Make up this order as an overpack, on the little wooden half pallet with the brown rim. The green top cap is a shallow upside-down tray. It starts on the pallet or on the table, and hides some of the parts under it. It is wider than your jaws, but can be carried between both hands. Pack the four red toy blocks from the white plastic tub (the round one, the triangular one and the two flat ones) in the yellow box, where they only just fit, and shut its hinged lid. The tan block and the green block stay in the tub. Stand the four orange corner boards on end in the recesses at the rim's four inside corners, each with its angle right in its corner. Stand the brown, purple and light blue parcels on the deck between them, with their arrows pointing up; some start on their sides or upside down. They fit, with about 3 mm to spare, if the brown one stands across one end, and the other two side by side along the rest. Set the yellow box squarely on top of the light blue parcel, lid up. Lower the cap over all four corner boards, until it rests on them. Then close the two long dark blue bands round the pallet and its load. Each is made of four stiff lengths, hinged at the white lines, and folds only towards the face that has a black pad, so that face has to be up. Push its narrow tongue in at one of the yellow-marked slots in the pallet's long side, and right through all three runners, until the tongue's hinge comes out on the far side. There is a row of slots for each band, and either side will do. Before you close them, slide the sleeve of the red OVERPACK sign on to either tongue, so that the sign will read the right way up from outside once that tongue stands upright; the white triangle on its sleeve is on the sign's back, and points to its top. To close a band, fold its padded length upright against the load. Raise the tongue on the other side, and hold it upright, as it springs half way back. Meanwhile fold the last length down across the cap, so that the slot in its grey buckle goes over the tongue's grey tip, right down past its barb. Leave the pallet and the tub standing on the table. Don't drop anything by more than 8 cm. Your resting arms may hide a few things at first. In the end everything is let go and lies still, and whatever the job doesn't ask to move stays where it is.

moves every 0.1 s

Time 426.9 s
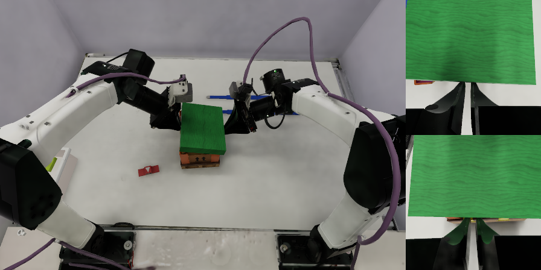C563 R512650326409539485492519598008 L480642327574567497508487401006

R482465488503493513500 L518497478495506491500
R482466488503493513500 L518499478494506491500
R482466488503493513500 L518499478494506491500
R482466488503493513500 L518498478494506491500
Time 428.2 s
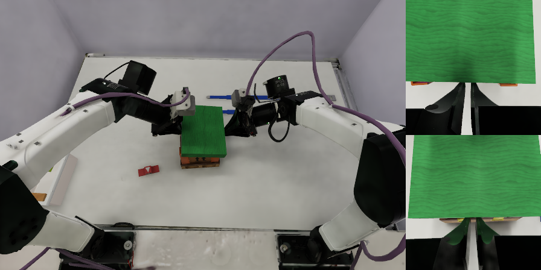C563 R513652326408539492493504600008 L481644325572569507508502400006

R485479490510495509500 L511507481501505497500
R485477490508494508500 L511507481499505496500
R485476491506494508500 L511505482498504496500
R484476491505494508500 L510506483497504496500
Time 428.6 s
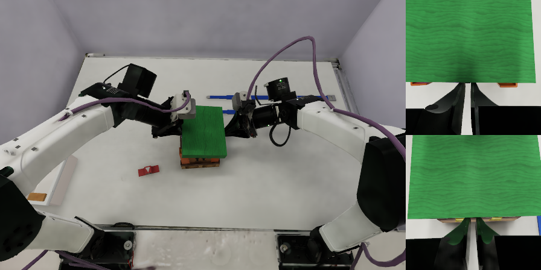C563 R513652325408539494494500600008 L481645324571569509507505400006

R484476491505494508500 L510506483497504496500
R484476491504494508500 L510506483496505496500
R485476491504494508500 L510506483496505496500
R485476490504494508500 L511506483496505496500
R485476491504494508500 L511506483496505496500
R481476490506495508500 L506506484498506497500
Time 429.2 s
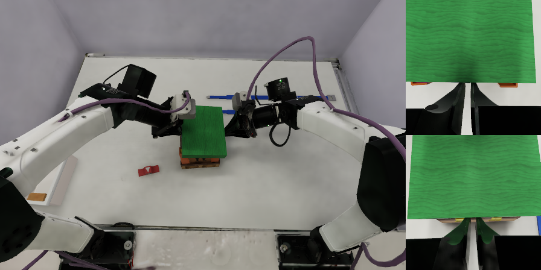C563 R513652326408539494494499600008 L481645324571569510508506400006

R479475490507495508500 L503506485500506497500
R477475491508495508500 L500506485501506497500
R476473491509495508500 L498506485501506497500
R476473491509495509500 L497507486501507497500
